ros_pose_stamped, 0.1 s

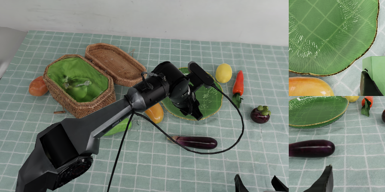R 168 -279 117, 92 10 -38, 7 -99 -9, 99. L 363 -91 159, 30 -31 -90, -77 -64 -4, 28. Camera -14 3 739, 56 6 -82, 10 -99 0
right_pose: {position: {x: 0.1677, y: -0.2788, z: 0.1167}, orientation: {x: -0.830, y: -0.004, z: -0.555, w: 0.059}}
right_gripper: {position: 0.0994}
left_pose: {position: {x: 0.3630, y: -0.0907, z: 0.1591}, orientation: {x: 0.881, y: -0.417, z: 0.209, w: 0.077}}
left_gripper: {position: 0.0283}

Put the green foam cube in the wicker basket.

left_pose: {position: {x: 0.3696, y: -0.0496, z: 0.1651}, orientation: {x: 0.890, y: -0.409, z: 0.192, w: 0.064}}
left_gripper: {position: 0.0000}
